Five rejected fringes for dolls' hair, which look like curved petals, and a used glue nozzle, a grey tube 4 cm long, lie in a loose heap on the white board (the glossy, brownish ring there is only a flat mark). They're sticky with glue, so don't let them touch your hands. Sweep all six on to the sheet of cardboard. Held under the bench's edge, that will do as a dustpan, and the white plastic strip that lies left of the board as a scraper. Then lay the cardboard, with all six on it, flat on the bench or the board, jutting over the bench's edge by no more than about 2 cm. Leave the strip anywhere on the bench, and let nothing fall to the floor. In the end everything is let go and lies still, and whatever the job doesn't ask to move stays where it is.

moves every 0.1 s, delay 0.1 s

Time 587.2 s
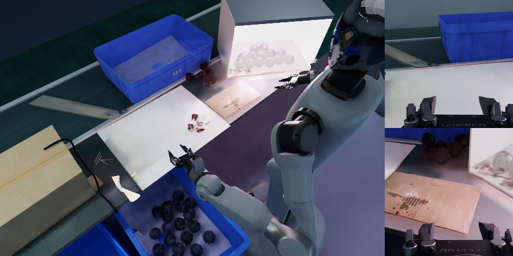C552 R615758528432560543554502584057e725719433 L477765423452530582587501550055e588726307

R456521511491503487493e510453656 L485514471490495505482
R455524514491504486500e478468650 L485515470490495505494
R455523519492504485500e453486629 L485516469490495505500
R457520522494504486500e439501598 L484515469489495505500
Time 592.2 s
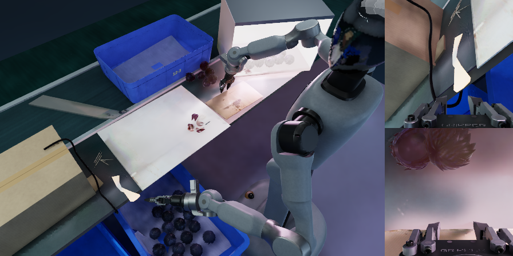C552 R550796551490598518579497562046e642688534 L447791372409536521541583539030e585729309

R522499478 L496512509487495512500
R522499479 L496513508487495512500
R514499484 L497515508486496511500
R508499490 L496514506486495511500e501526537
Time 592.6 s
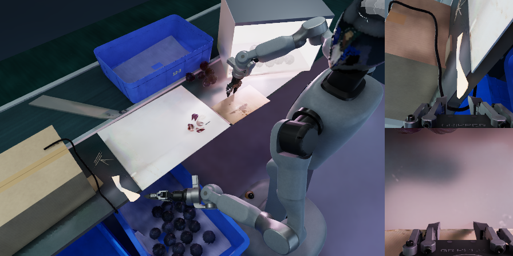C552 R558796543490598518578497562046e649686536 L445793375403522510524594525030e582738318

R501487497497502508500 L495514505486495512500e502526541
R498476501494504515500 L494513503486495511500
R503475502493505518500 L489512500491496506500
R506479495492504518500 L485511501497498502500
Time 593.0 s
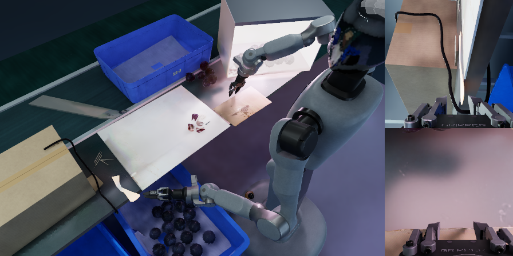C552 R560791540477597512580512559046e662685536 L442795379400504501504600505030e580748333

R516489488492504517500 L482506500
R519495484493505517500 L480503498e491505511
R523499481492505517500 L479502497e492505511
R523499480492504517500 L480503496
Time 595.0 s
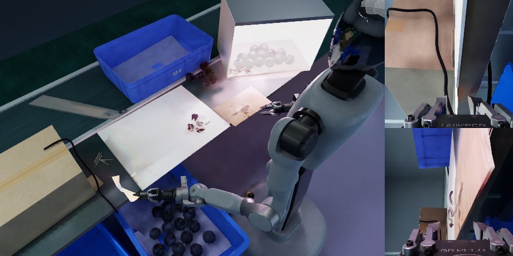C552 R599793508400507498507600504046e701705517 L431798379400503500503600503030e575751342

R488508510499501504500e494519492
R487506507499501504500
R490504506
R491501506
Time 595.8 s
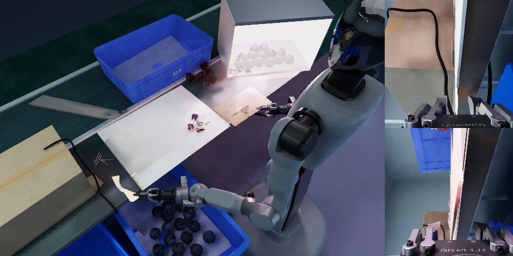C552 R594797511400503499503600501046e697713515 L431798378400503500503600503030e576752343

R492499505e502504496
R492499505e502504496
R496499504
R497500501
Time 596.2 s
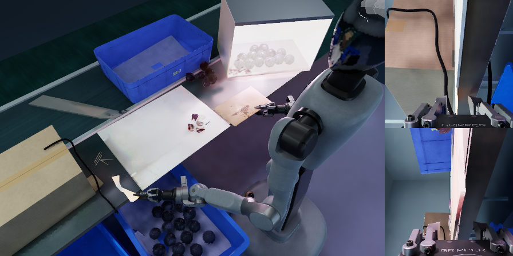C552 R592797513400502499502600502046e697714514 L431798378400503500503600503030e576752343

R498500500
R498500501
R498500501
R498499501
R498499500
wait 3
R499500500500500500460 L500500500500500500470
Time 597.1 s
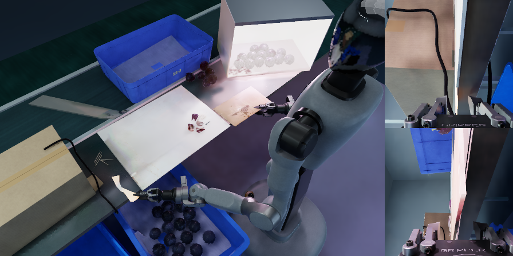C552 R591797513400502499502600502046e697714514 L431798379400503500503600503030e576752343

R500500500500500500460 L500500500500500500470
R500500500500500500466 L500500500500500500481
R500500500500500500485
R500501500500500500493
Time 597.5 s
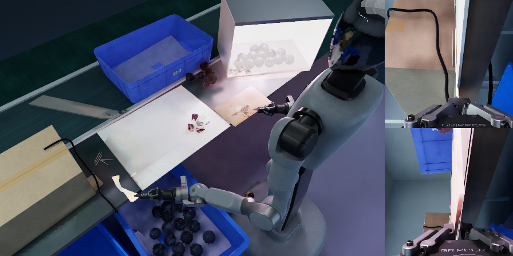C552 R591797513400502499502600502008e697714514 L431797379400503500503600503001e576752343

R500501500500500500493
R500501500500500500493
R504499497 L501489500
R507497493 L501477500
R516494483 L501464508499503496499
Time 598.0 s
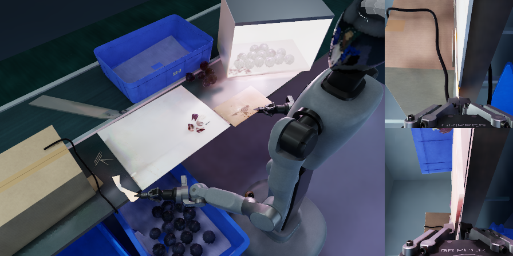C552 R591796513400502499502600502008e697714514 L431797378400504500504600504001e576752342

R522493476 L502459516498506493499
R526496470499498500493 L506462526499509490499e505486471
R527498469e518496489 L509471532499511487499e503487477
R528499470500499500493e519497487 L509473532499511486499
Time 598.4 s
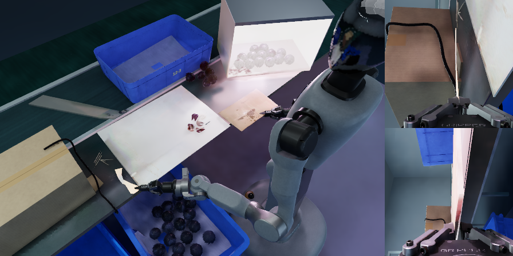C552 R600795502400502497502600502008e702711512 L433786385402520508520598499001e577746330

R528498471500499500493 L507472531498511487499
R526498471 L508474532498511486499e485490487
R527499471500498500493 L509477532498511486499e487495495
R523503469 L507474531499511486499
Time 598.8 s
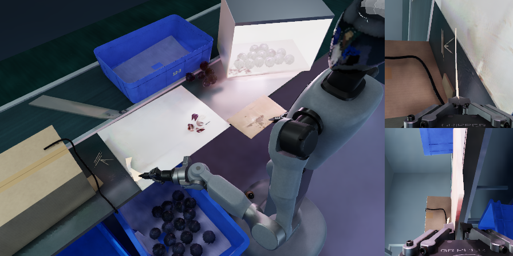C552 R610794491400502495502600502008e708711508 L437780398412543522542590491001e571740322

R517507472e510507486 L506474530498511486499
R503513478e505515484 L506474530498511487499e469497504
R493518487 L508477531498511486499e469500512
R487518490 L508481530498510486499
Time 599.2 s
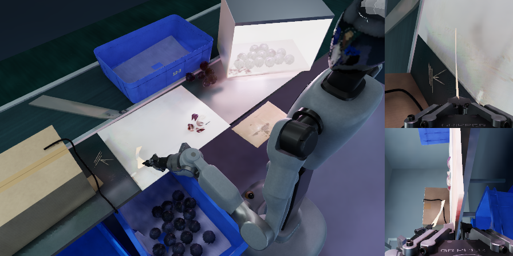C552 R615799480400503494502600502008e710714504 L441774410429562533559578480001e559737321

R487519489 L506483530498511486499
R487519489 L509492530498511485499
R486519490 L508498528498510485499
R480514488e495519485 L510503530497510485499
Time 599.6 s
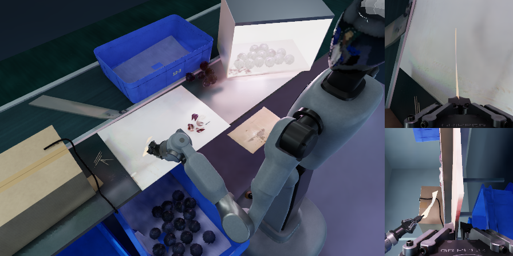C552 R610805476400502494502600502008e706721501 L445769422448575540570565469001e544735326

R473509486e496517484 L509503529497510485499
R468502485 L510503529497510484499
R465499484 L509504528497510484499e458478521
R462496483 L509504529497510485499e459474521
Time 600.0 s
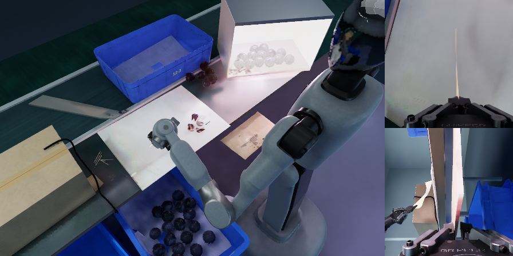C552 R599811470400503494503600502008e703729495 L452771437478587544578543454001e527731338

R461495483 L508506525496509485499
R462496483e490515489 L510506528497510484499
R463496483e490515487 L510505529497510484499e471483540
R463496484 L509505529497509484499e467469534
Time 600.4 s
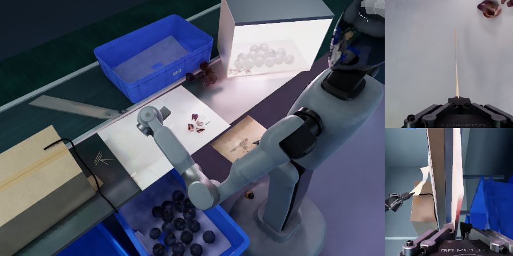C552 R586811464400503494503600503008e699734493 L457773448502591542577526441001e515725349

R463496483 L507506525496509484499
R462496483 L507508523495509484499
R463496483 L508508525495509484499
R466497484e486514485 L506515519496506489499
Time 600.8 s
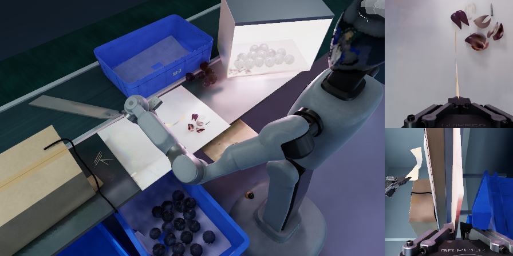C552 R569810456400503494503600502008e692740488 L466775464534587536569503427001e502710366

R469498485e487513484 L503522512497502494499
R475498490 L506523507498500497499
R480498491 L506518506e498495505
R486499495 L503513503e496492499
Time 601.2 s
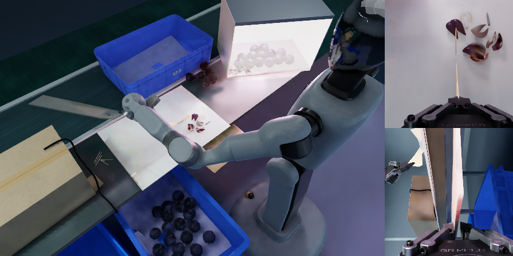C552 R559810450400503494503600502008e687745484 L469781470543585532565496424001e499705378

R491499497 L500510498
R496499500 L498503499
R498498501 L498501500
R499498501
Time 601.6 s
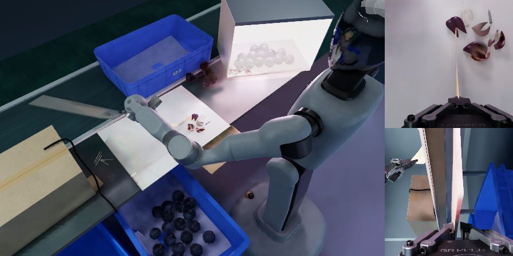C552 R555810449400503494502600502008e684746483 L470785471542585532565495424001e498703378

hold
hold
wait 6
L500505499499500502499
L500510499497500503499
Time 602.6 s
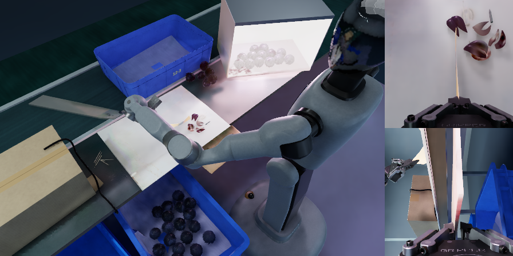C552 R555810449400502494502600502008e684746483 L469785471542585532566496425001e498703377

L506508495497500502499
L510503492e496493484
L517501484e496491472
L521500478
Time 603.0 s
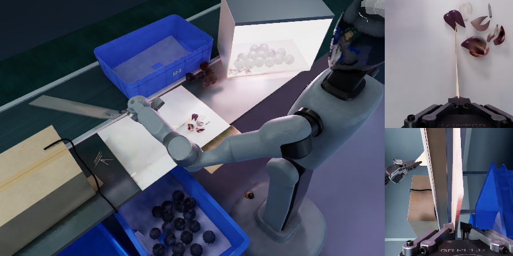C552 R555810449400502494502600502008e684746483 L471788469540587530566496425001e498703375

L526500479
L528500480
L528500481
L527499480e501489470
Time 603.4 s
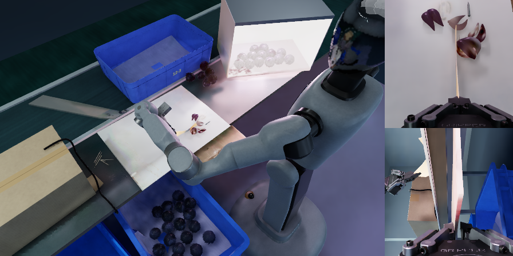C552 R555810449400502494502600502008e684746483 L480788459539587529566495425001e498701360

L527499480e501487471
L526499479499501501499
L528500479
L530501479
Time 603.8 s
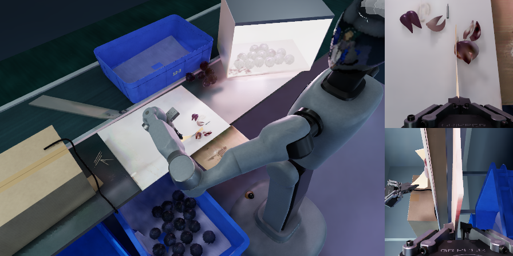C552 R555810449400502494502600502008e684746483 L487787452538588530567496426001e499697350

L528501478
L528501478
L528500478
L529501477
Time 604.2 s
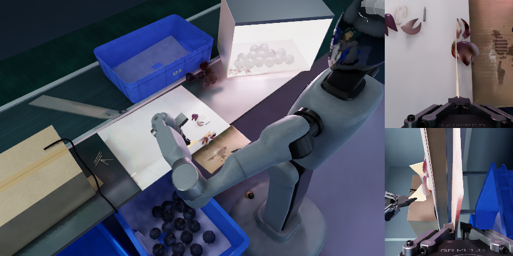C552 R555810449400502494502600502008e684746483 L498788443538588529566496425001e501693339

L523500481
L518500484
L510491492
L506483496
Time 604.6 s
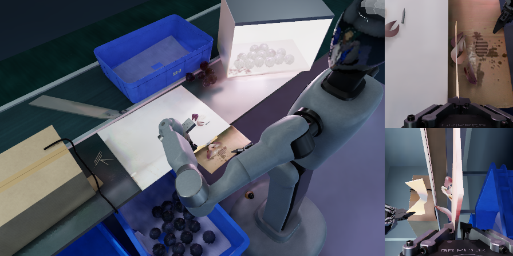C552 R555810449400502494502600502008e684746483 L505787436538588529566496425001e504689332

L503477500
L502476499
L502486500
L501494500
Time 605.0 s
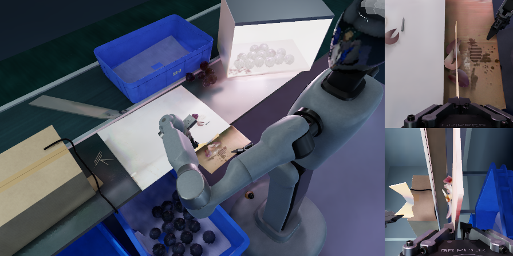C552 R555810449400502494502600502008e684746483 L506780436539588529566496425001e504686330

hold
hold
hold
hold
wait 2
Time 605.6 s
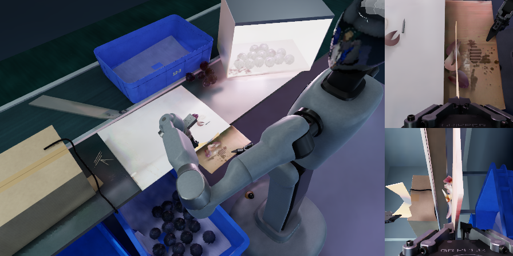C552 R555810449400502494502600502008e684746483 L507779435539588529566496425001e504687331

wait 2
L489500521499500501499
L477501541
L470499553
L466501549499499502499
L467501550
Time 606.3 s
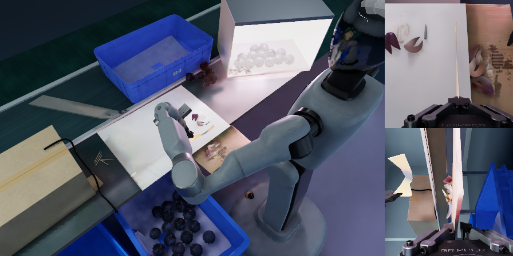C552 R555810449400502494502600502008e684746483 L499779451538588527565495424001e499693345

L469501549499499501499
L467502548498498502499
L468502549
L468503548
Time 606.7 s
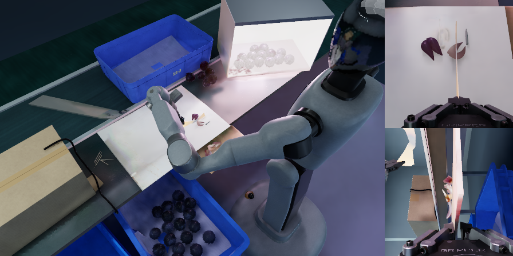C552 R555810449400502494502600502008e684746483 L488778472536589526565496424001e496698368

L467505546499499501499
L473516530e504492548
L480525516e505496533
L487526500497498502499
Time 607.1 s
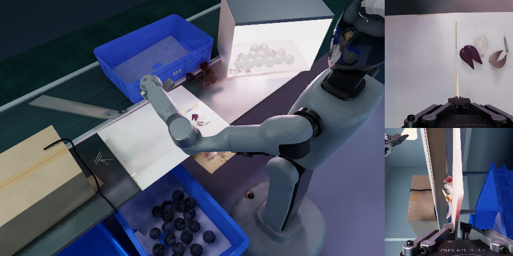C552 R555810449400502494502600502008e684746483 L479782489536590526565496424001e497697390

L496517498
L504509493
L508505490
L514501485
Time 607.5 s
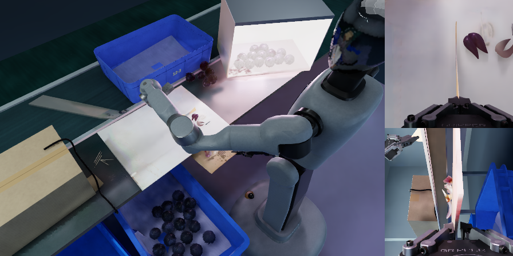C552 R555810449400502494502600502008e684746483 L477787488534591525566495425001e498698392

L520500482e493493472
L523500481e494492470
L523501480
L524500481500501501499
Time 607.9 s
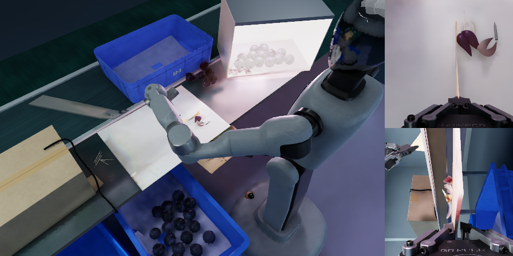C552 R555810449400502494502600502008e684746483 L484787479534591525567496426001e495696379

L524501480
L525500481
L525500481
L524500481
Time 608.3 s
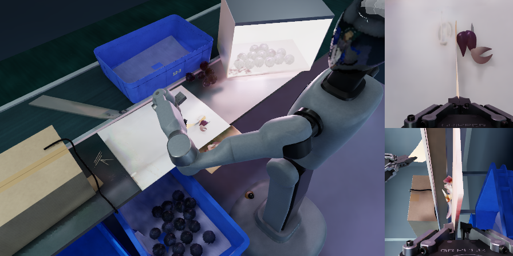C552 R555810449400502494502600502008e684746483 L492788471533591525567496426001e495695368

L523500481
L523500481
L523500480499501500499
L523500480
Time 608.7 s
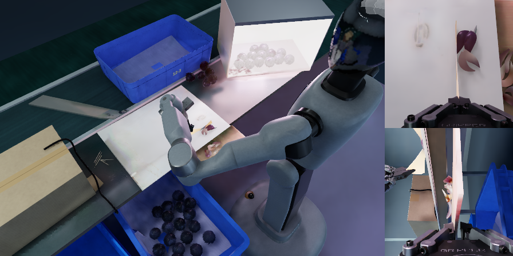C552 R555810449400502494502600502008e684746483 L501788463533591524567496426001e496694358

L523500481
L523501480
L524500480
L524500479
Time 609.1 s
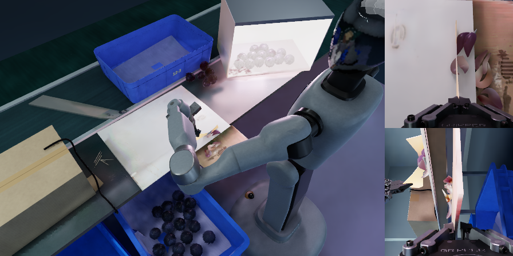C552 R555810449400502494502600502008e684746483 L509788455533591524567495426001e497693350

L523501480
L519501483
L517501484
L509491492
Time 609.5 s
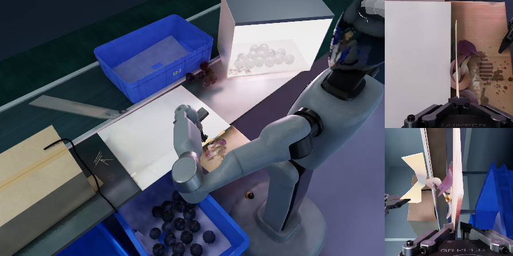C552 R555810449400502494502600502008e684746483 L516788447533591524566495425001e499691343

L505483497
L501478501
L500478500
L501487500
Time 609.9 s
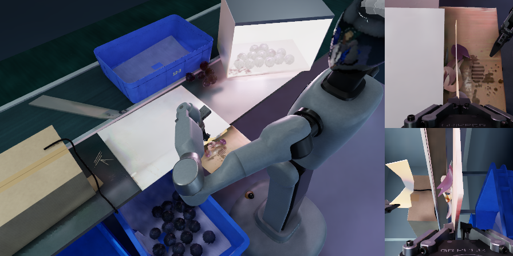C552 R555810449400502494502600502008e684746483 L518781445533591523566495425001e499688340

L501496501
hold
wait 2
R504500500 L491497497501498504499
R507500501 L481493494502496508499
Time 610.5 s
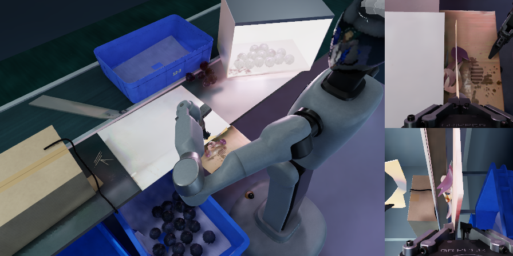C552 R555810449400502494502600502008e685746483 L518779445532592524567496426001e500687339

R517501502 L467489489504494513499
R524501503 L459485487505492516499
R535502504 L456490482505491517499
R541501505 L458495481505491517499
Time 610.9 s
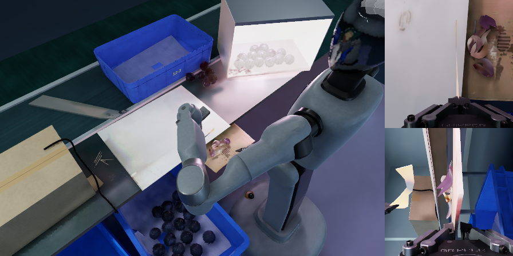C552 R560809450400502494502600502008e688745484 L505775441515594530573510432001e503682331

R546502505 L458499478505491517499
R547501505 L458500478505491517499
R541495507e529482500 L458501477504491516499
R534489510e528480502 L458501477504491516499
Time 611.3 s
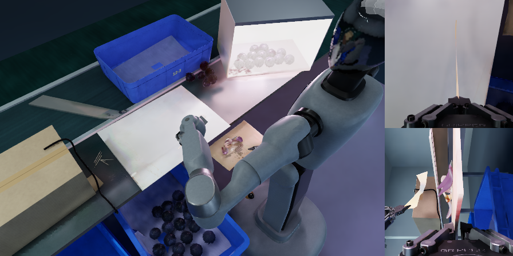C552 R580809453400502494502600503008e698738486 L483773432483591539575537446001e510675319

R524481513 L456501477504490516499
R518477513 L457502476504490516499
R515475512 L457502477504491516499
R515476513 L456503475504491516499
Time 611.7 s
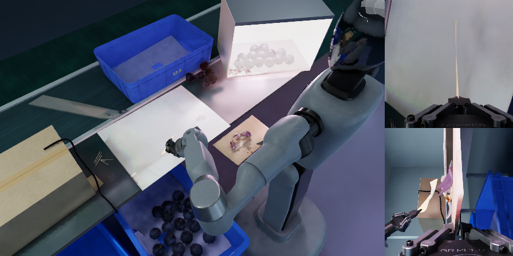C552 R590802458400502494502600503008e708729489 L464772424456580540570559460001e513671315

R514478518 L455503474504490517499
R513480523 L456505472504489517499
R507488534 L467511470504490516499
R502496542e504488507 L475515468503490516499
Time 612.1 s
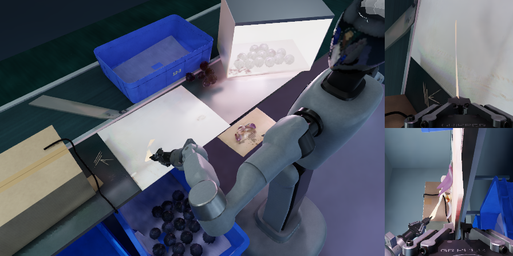C552 R595794466400502494502600502008e712720495 L447771414432563539558578475001e513672315

R499499548e502492505 L482520465503489516499
R500502548 L483521464503489517499
R500502548 L484523464502490516499
R500502548 L483522464503491516499
